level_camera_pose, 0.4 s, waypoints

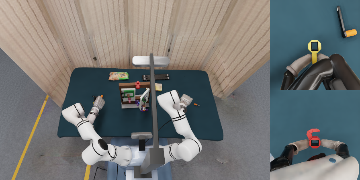R 371 1114 538, -14 99 3, 57 5 82, 21, tips 14 95 117, 4 118 149, -8 78 94, -25 82 77, -43 76 77. L -318 1163 550, -28 95 16, 54 2 84, 7, tips 16 97 110, 43 106 137, 34 75 79, 51 74 70, 61 80 51. Camera 1255, 0 86 51, 100 0 0
R593778385486599503557505582021t500500500i500500500m500500500r500500500l500500500 L421791388472595516554502584007t500500500i500500500m500500500r500500500l500500500

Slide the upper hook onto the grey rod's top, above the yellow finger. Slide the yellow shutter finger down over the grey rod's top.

R576747393484599498519505598000 L451770383484596523581499559000
